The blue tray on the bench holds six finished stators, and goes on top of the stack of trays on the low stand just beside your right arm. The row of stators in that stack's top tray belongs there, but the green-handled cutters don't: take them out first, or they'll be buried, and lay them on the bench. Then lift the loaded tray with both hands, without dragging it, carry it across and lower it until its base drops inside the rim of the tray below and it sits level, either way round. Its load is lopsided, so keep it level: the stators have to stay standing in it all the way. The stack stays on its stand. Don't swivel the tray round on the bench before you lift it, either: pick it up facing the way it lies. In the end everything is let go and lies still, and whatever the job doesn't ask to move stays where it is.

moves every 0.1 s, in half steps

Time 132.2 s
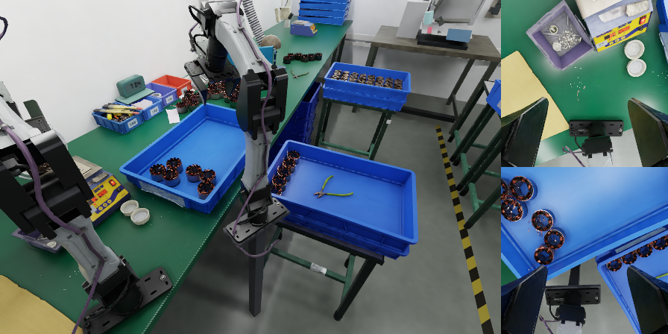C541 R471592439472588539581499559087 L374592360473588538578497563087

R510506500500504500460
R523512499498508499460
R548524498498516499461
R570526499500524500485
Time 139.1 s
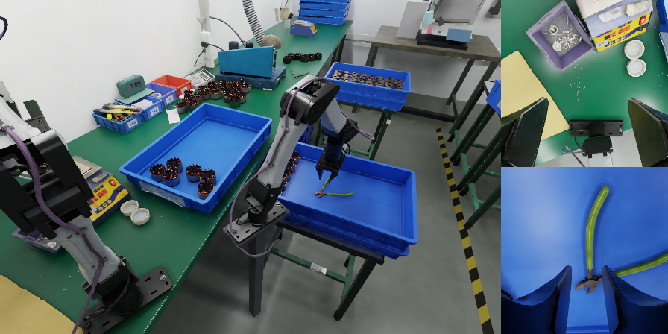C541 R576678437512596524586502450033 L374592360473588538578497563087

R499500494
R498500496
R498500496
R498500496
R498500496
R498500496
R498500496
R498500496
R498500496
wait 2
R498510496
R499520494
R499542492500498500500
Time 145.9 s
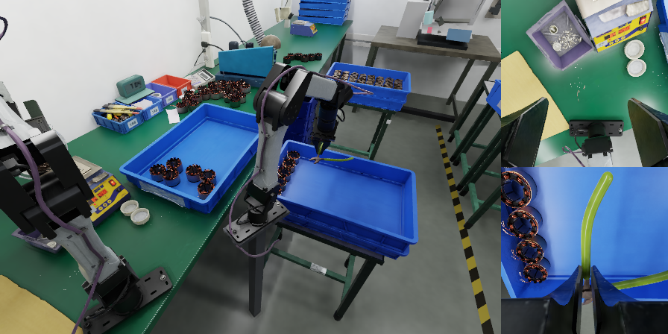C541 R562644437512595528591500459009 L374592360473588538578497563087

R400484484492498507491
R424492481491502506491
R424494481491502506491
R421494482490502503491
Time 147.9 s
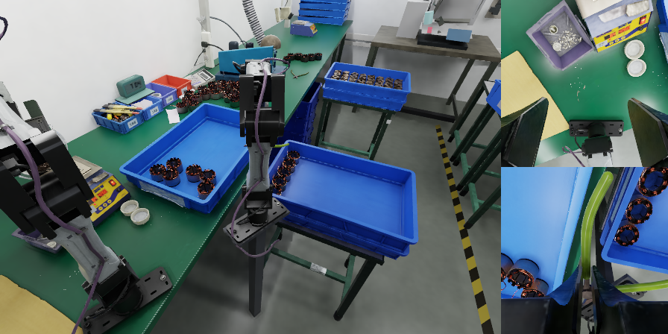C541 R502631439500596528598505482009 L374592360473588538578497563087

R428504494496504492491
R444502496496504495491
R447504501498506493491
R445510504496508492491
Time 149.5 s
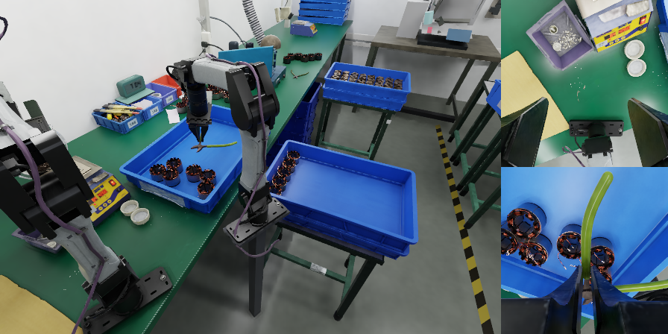C541 R455628432493596527600507501009 L374592360473588538578497563087

R450516446497498488491
R462516457498500489491
R473518453498502489491
R480518446500504487491
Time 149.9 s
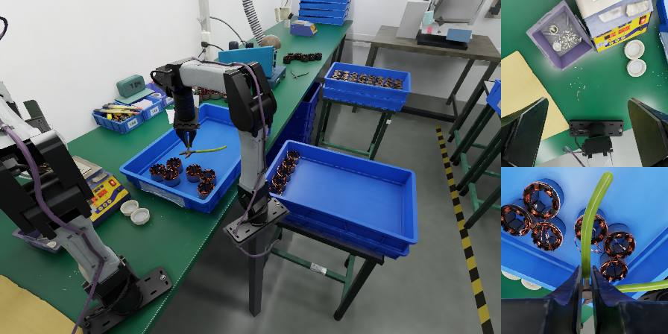C541 R447628424491596526599507507009 L374592360473588538578497563087

R477518431500500487491
R486518442498502489491
R497518440500504487491
R504518434500504487491
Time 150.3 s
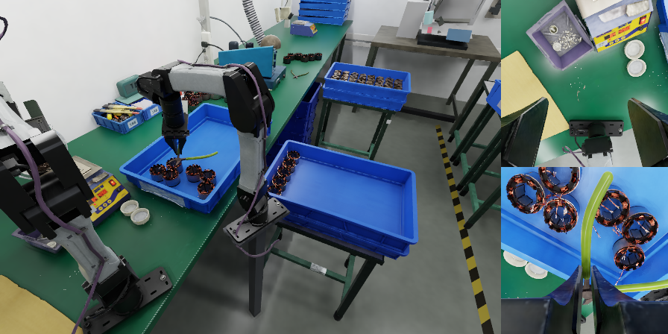C541 R441628415490596525599507512009 L374592360473588538578497563087

R505518416502500487491
R511516431501502488491
R514514433501504488491
R513514435504506488491
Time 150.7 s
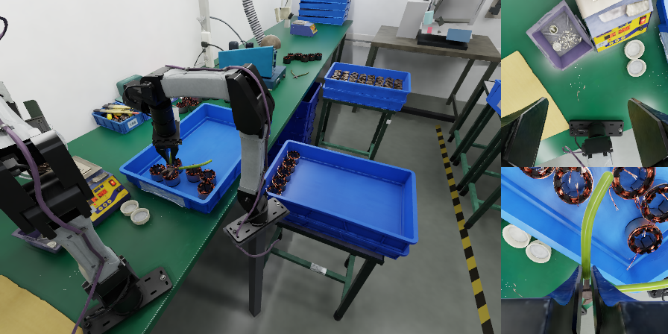C541 R437628402489597523598507517009 L374592360473588538578497563087

R511518421504502488491
R516518435502502487491
R517518440504504488491
R517516440504506488491
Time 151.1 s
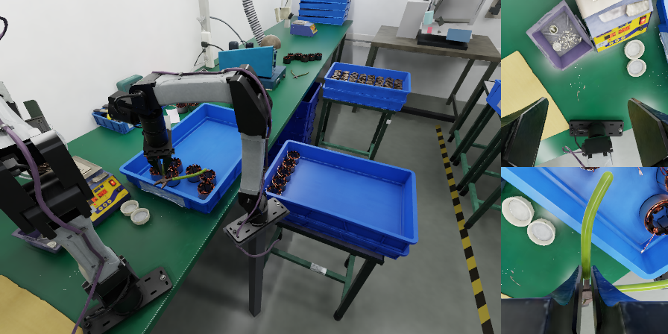C541 R435628389488597522597507522009 L374592360473588538578497563087

R511516424507502488491
R514516441504504488491
R512516444507504488491
R506516445507506488491
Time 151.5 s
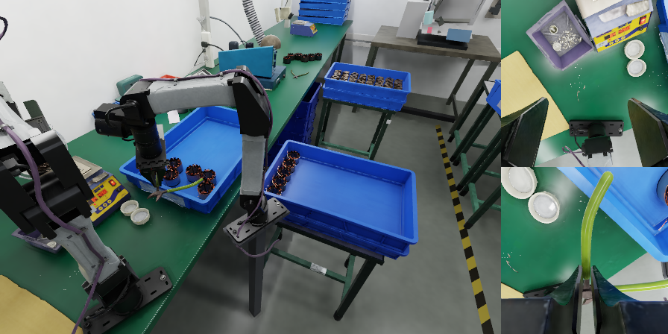C541 R434628377487597521596507526009 L374592360473588538578497563087

R499514430507502488491
R499516444507502488491
R500532453508504489491
R502548454508504489491
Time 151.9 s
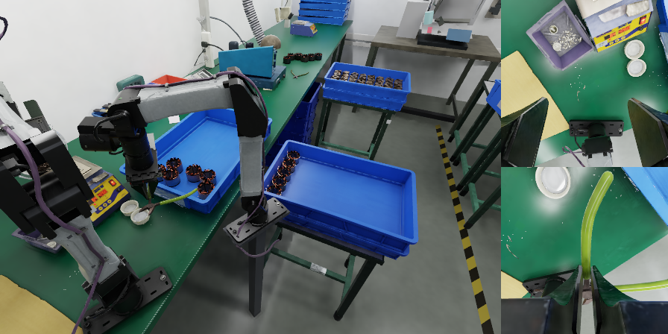C541 R432628366486597520595507530009 L374592360473588538578497563087

R498560442508502489491
R498584456508504489491
R497604480509506492491
R500618500510508493491
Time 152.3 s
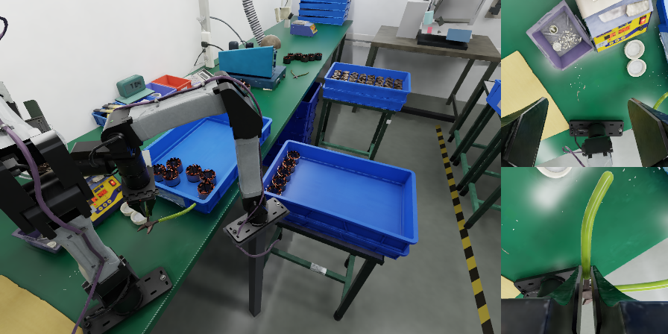C541 R432637358489597520594504533009 L374592360473588538578497563087

R499596504509508494491
R495588504508506499491
R494582505508506499491
R500586507510504497491
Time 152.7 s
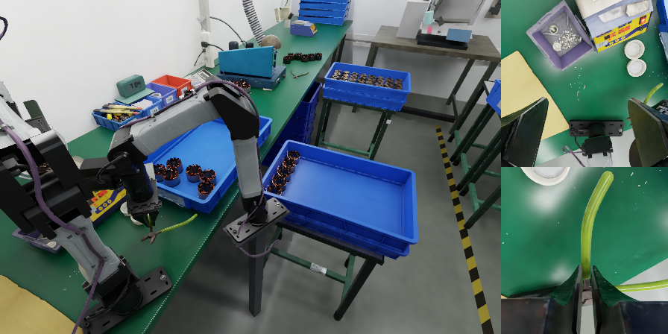C541 R431647358489597520595505531009 L374592360473588538578497563087

R504582508509504494491
R506574509509504494491
R507562508508504496491
R508556509509504494491
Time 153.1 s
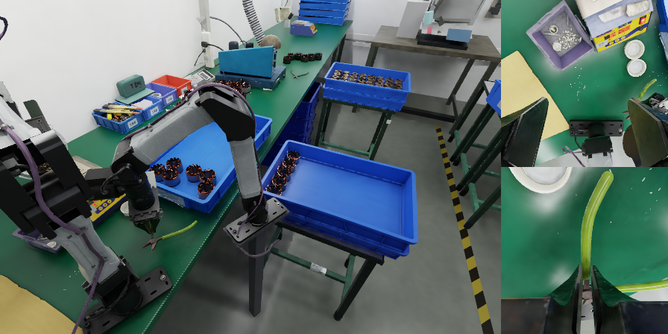C541 R430653357488597519595505531009 L374592360473588538578497563087

R513552510509504494491
R514552511510504493491
R517554510509504492491
R519554511510504490491
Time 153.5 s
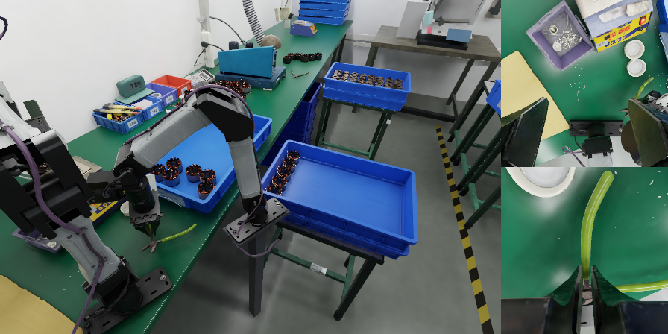C541 R429656357487597519595506531009 L374592360473588538578497563087

R519550511510504490491
R519544511510504490491
R519538511509504492491
R522536511510504490491
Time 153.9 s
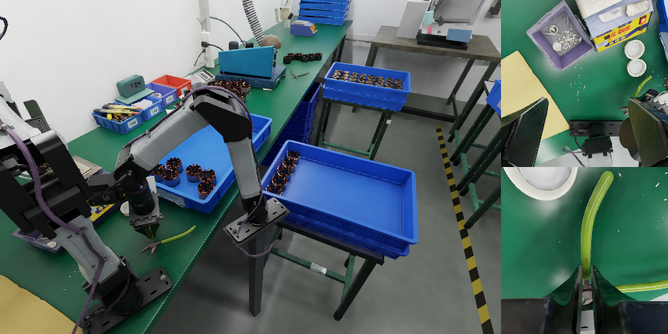C541 R428658357487597519595507531009 L374592360473588538578497563087

R523536512510504490491
R525534513510504490491
R525536513510504490491
R525534513510504490491
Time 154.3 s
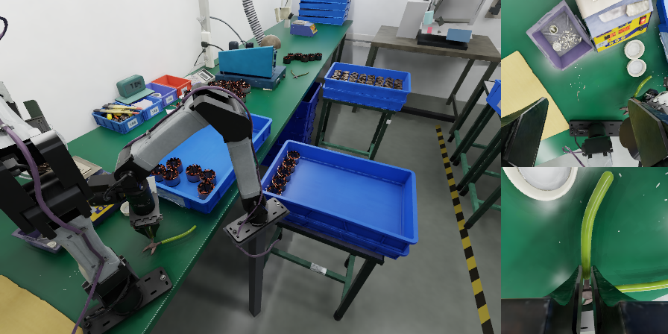C541 R428658357487597519595507531009 L374592360473588538578497563087

R523534512510504490491
R523532512510504490491
R523532512510504490491
R523532512510504490491
R523532512510504490491
R523532512510504490491
R522530511509504492491
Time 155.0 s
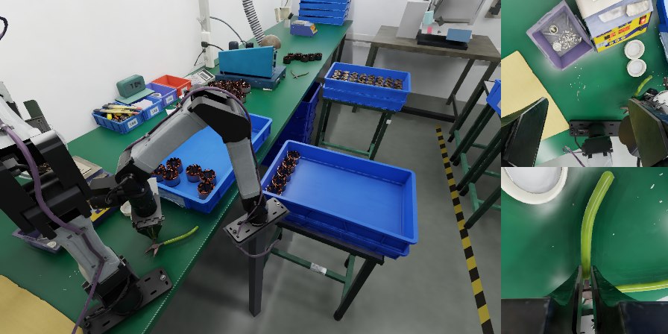C541 R430661358489597521595504531009 L374592360473588538578497563087

R514520508506502495491
R505508506
R499502504
hold
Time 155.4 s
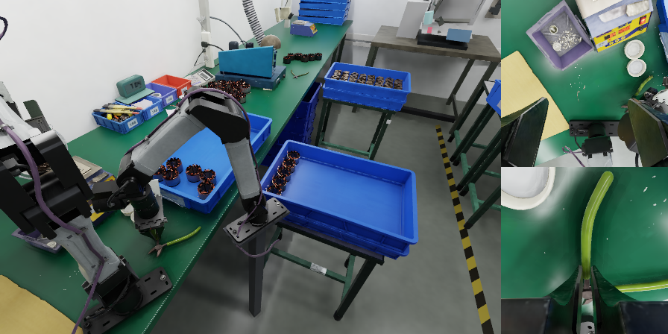C541 R431662358491597523595502530009 L374592360473588538578497563087

hold
R503502502
hold
R502502501501502498530
R502502501501502498530
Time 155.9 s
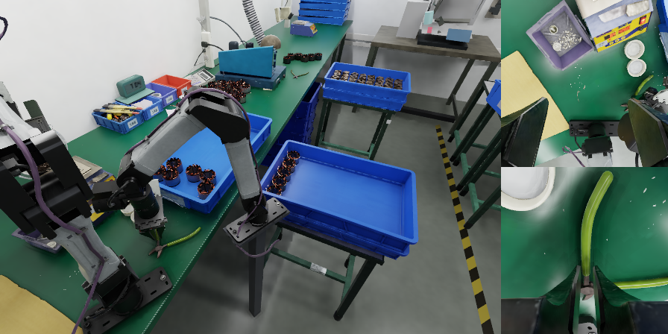C541 R431662358491597523595502530025 L374592360473588538578497563087

R502500501501500498524
hold
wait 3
R502484501
R502468501
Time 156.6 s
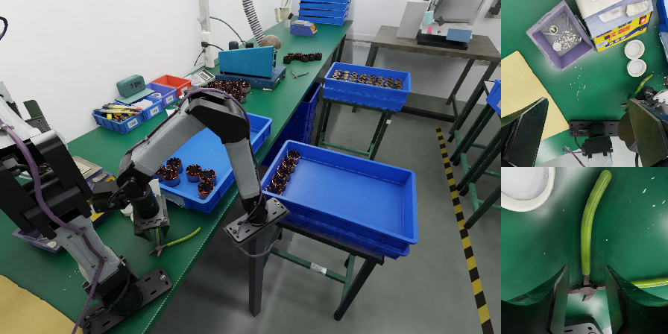C541 R431662359491597523595502530038 L374592360473588538578497563087

R503438500
R500412500
R504396501
R509386504
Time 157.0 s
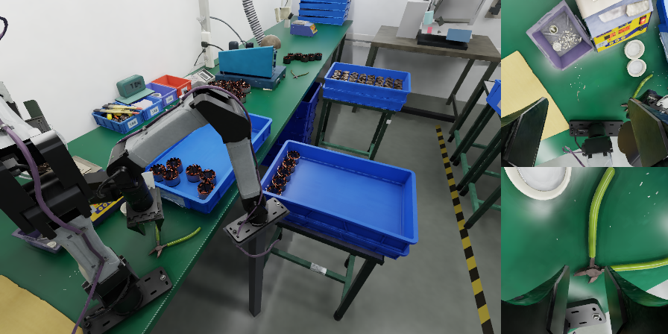C541 R429652358491597523595502530038 L374592360473588538578497563087

R518384506
R521386508
R523416509
R531424528505496496500
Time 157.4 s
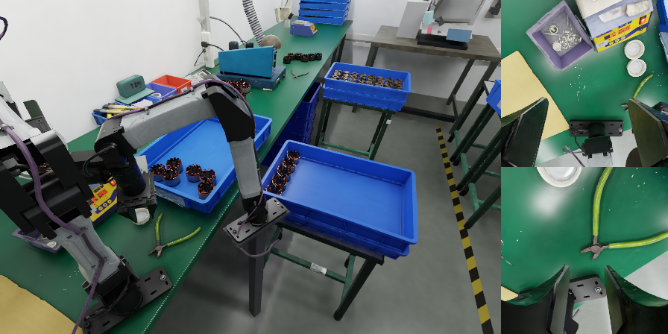C541 R428639358490597523595503530038 L374592360473588538578497563087

R537426547507494498500
R534414562508492499500
R532424581509488504500
R535444593512486504500
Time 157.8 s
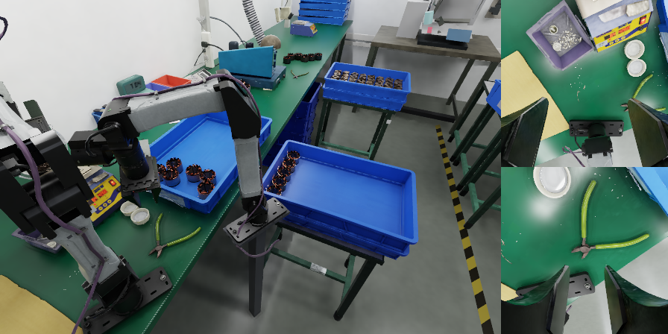C541 R431630366488596526595503532038 L374592360473588538578497563087

R542464598513482502500
R538480573511484498500
R532490571511482498500
R526492576510480503500
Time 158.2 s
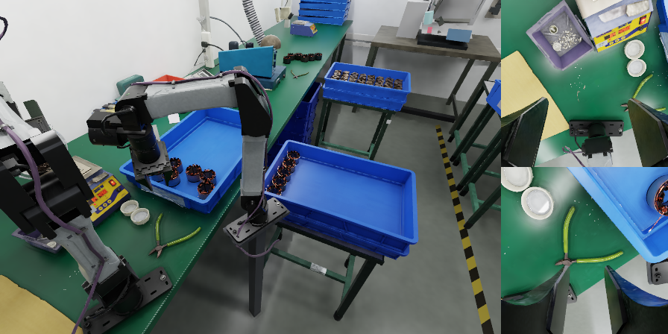C541 R436628378488595530593500537038 L374592360473588538578497563087

R527492592512480507500
R515486573512482511500
R509484569513480512500
R507486575513478512500
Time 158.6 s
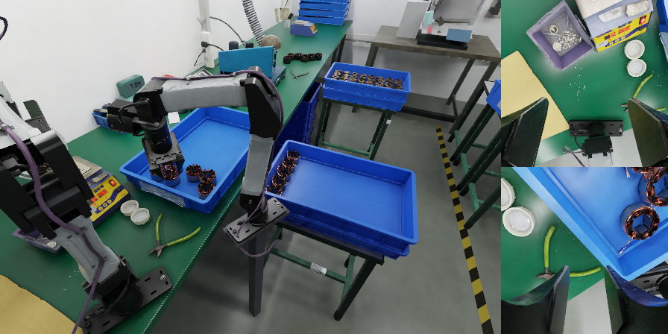C541 R441627389486593534590498543038 L374592360473588538578497563087

R512490591513480512500
R508488573510482513500
R504484568512480514500
R502486571511476516500
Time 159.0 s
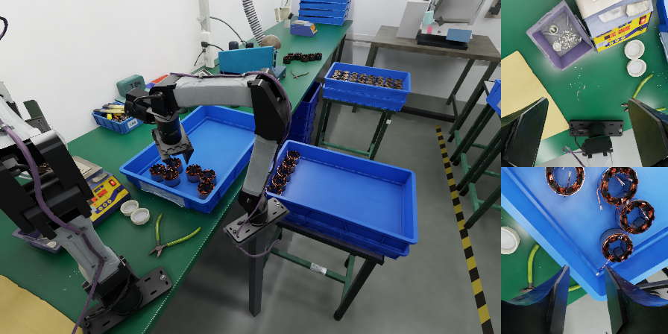C541 R445627401484591538588496547038 L374592360473588538578497563087

R507488585511476516500
R501486566508480516500
R496484562510476517500 L505502504502498501460
R494484568511474518500 L511506508502498501460
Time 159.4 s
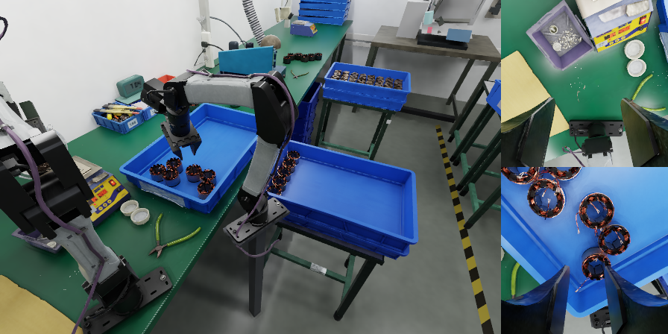C541 R448628412480590540586496551038 L374592360473589538578497563060

R501484583513474520500 L516508509503496502472
R496482566513478520500 L512502507504496505495
R491480566513476520500 L522502514508490509500
R492480571515474521500 L532504521510488513500
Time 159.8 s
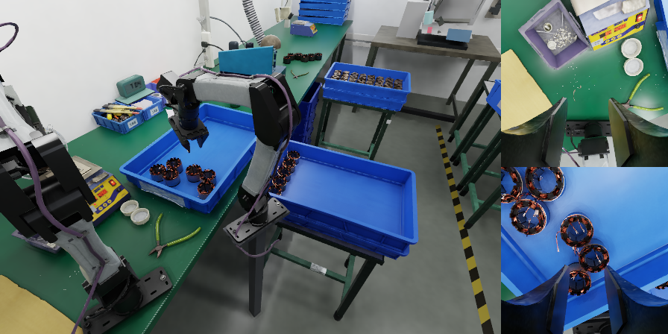C541 R451628421477588541583496555038 L377594361473589537578497563045

R499480589515474523500 L541512528513484512500
R495482571515478521500 L525504523513484512500
R488482570515474521500 L524506528514478515500
R486484577516472519500 L533512537515476516500
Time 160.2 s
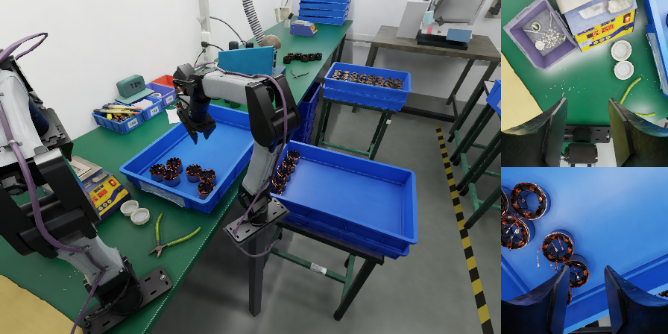C541 R455627433470585543580498560038 L386598366469587539576498565045

R494486592517472520500 L551522545517476517500
R490484577516476519500 L531510533518476516500
R486476579519474521500 L525506533520470517500
R483470587521472523500 L525508536521466518500
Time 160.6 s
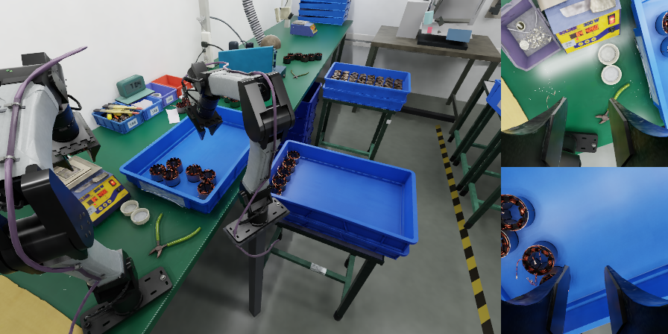C541 R459629443465584542576500565038 L395602371463583541573499568045

R490468604522474524500 L544518545520468520500
R486464589522478521500 L528510533518472516500
R483458590525476523500 L522506534521468518500
R484456595525474523500 L525508536523466519500
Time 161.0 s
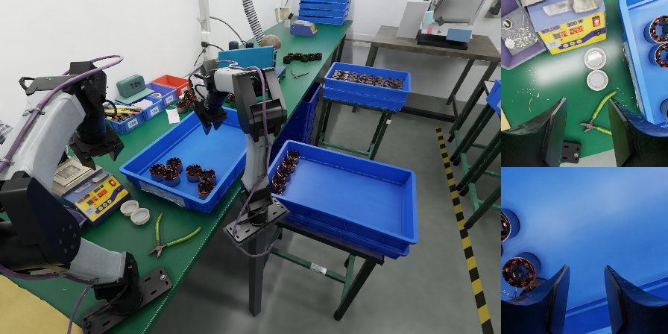C541 R461630453460582541573502569038 L404606376455579542568500573045

R492456611527474525500 L545518543522468521500
R491460593525478521500 L528514533518472516500
R490460587526476522500 L522518534517468517500
R489458592525474523500 L525522536517466517500
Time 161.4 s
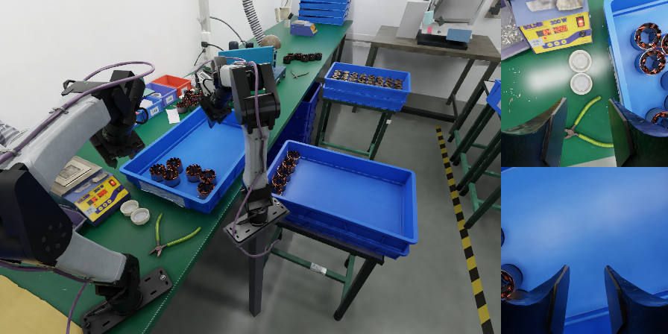C541 R463630465453578541569503573038 L413609382447573543562500578045

R496456609527474525500 L544528542516470522500
R498460593525478521500 L530522530513474517500
R496460586525476521500 L521524523514472518500
R495458591526474522500 L520524520516472519500
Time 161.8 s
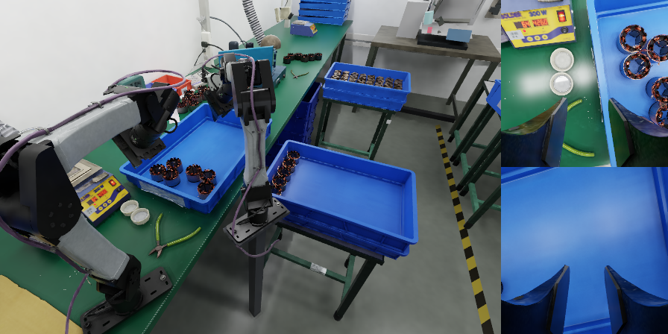C541 R466630475448575541565504576038 L421614388441569542557499582044

R502458606526474522500 L531536525513474522500
R504466582523480519500 L523528517509480519500
R503468577520478520500 L509528512509480519500
R501466580520476520500 L503526510510482517500
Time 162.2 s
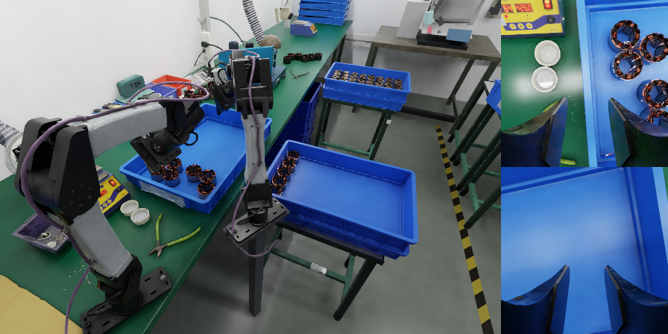C541 R468629489441569542560503580038 L428623392434564539549498587044

R506462599522474521500 L507538510509484519500
R508472570516480519500 L505532504503490517500
R509480562513478520500 L496534499504492515500
R508482563511476518500 L488536496502492514500
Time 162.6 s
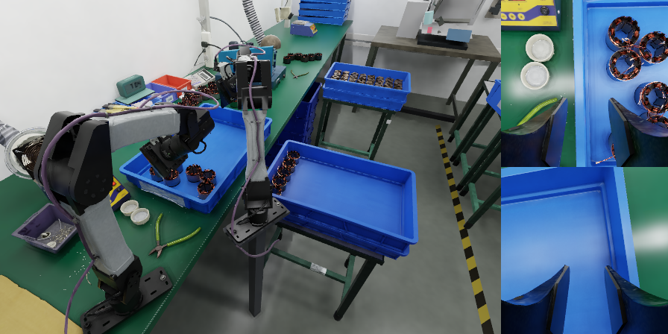C541 R470628502435563541555502584038 L431629394431562537546498589044

R509478582515476521500 L490544497502494514500
R510486560511480518500 L494536501502496514500
R507504535507482518500 L494530501503498512500
R502510521507482515500 L492520501503498512500
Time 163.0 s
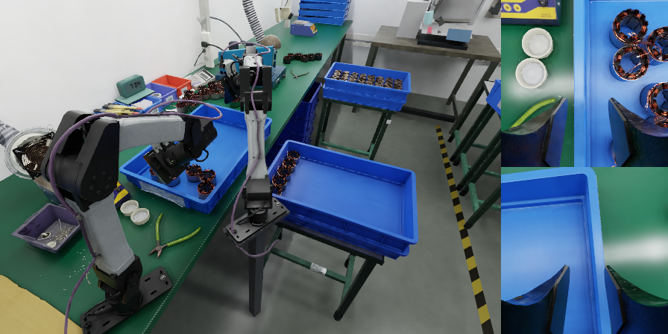C541 R473629512430560540551502586038 L431635394429561536544498590044

R498510526509484514500 L488520499502498511500
R500510527509486514500 L488518499500498513500
R502508524509488514500 L488516496500500513500
R504498525510488513500 L488514496500500513500
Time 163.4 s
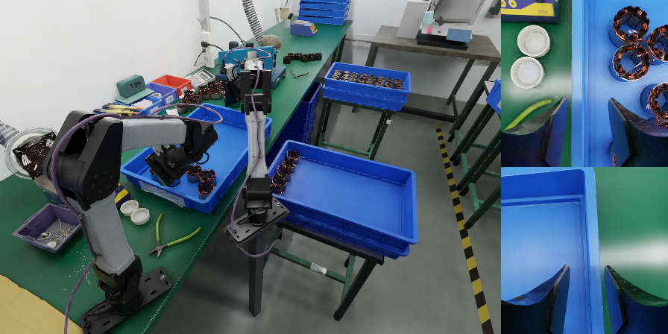C541 R473634515428559537548504588038 L431637394429561536544497590044

R503494520512490511500 L488512496499500512500
R501494516512490511500 L488508496499500512500
R498498509510492510500 L488508496499500512500
R498504509509492512500 L488512493498500513500
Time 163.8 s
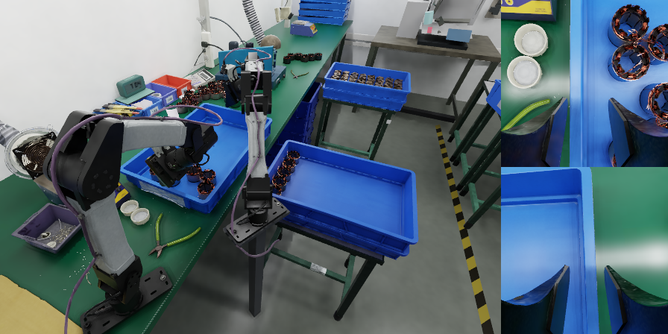C541 R473636516427558537547504588038 L431638395430561537544496590044

R500504510509492512500 L486510492498500513500
R499496512512492511500 L486508492498500513500
R499492514512492511500 L488506493498500513500
R500492513512492511500 L488504493498500513500
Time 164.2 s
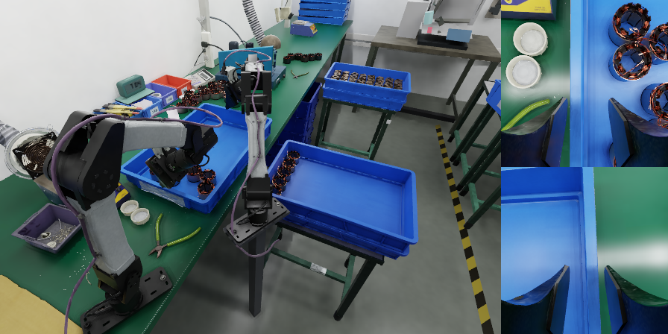C541 R473637515427558536547504588038 L431639394430561537544496590044

R500490513512492511500 L488502493498500513500
R500490513512492511500 L486502492497500515500
R500490513512492511500 L486502492497500515500
R500490513512492511500 L486504492495500514500
R500492510510494510500 L488502493496500512500
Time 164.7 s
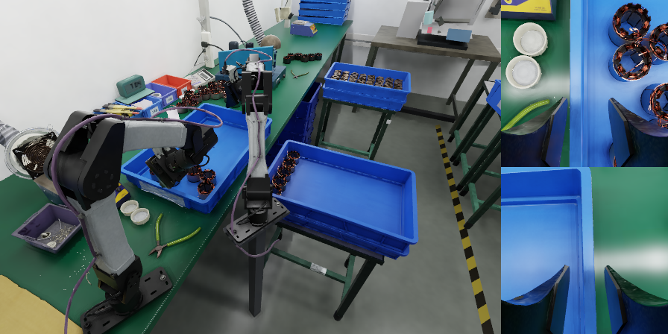C541 R474636516425555537546502589038 L431639395430560537544496590044

R498498506505496506500 L488502493498500513500
R494502501502496504500 L488502493498500513500
R493498500 L488502493496500512500
R494500501 L488502493496500512500
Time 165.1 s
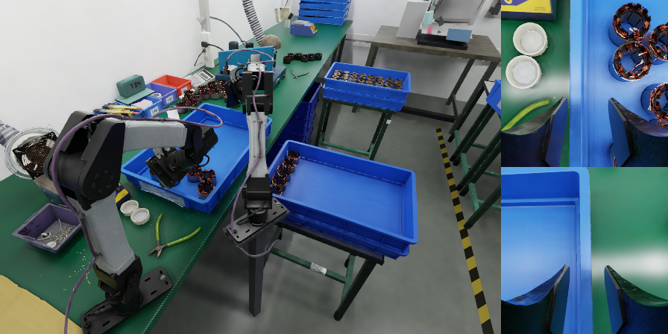C541 R474636517424554537545502589038 L431639395429560537544496590044

R494500501 L488502493498500513500
R494500501 L488502493496500512500
R494498501 L488502493496500512500
R494498501 L488502493498500513500
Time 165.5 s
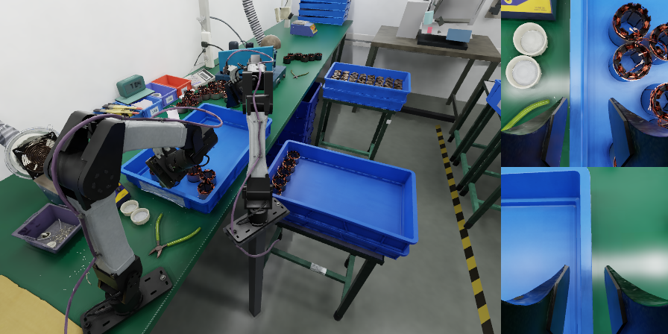C541 R474636517424554537545502589038 L431639395429560537544496590044

R494496501 L488502493498500513500
R497496500 L488502493496500512500
R497496500 L488502493496500512500
R497496500 L488502493498500513500
R497496500 L488502493498500513500
R497496500 L488502493496500512500
R497496500 L488502493496500512500
R497496500 L488502493498500513500
R499496502 L486502492496500512500
R499506502 L486512492496500512506
R497516500 L487522490496500512506
